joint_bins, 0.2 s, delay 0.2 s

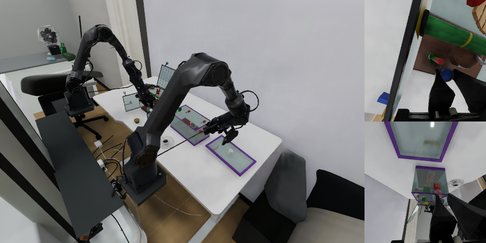R joints -18 128 -69 52 59 35, 366 -262 133, 7 67 -74, -100 2 -7, 22. L joints -16 125 -51 34 6 -70, 347 205 54, 26 -4 -97, 32 -94 12, 33. Camera -149 -625 653, 55 57 -61, 72 -69 0

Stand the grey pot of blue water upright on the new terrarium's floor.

128 128 128 128 128 128 60 128 128 128 129 128 127 124
